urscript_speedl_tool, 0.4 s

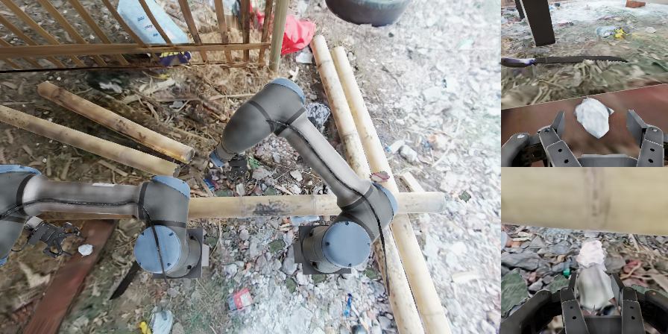R -43 1202 353, 9 54 -84, -99 1 -10, 46. L -770 1172 70, 76 51 -40, -47 0 -88, 77. Camera 1272, 0 93 36, 100 0 0

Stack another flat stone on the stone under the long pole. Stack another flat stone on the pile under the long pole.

speedl(in_tool([0.065, 0.008, 0.147, 0.00, 0.00, 0.01]), a=5) # right
rq_move(237) # right
speedl(in_tool([0.000, 0.000, 0.000, 0.00, 0.00, 0.00]), a=5) # left
rq_move(32) # left
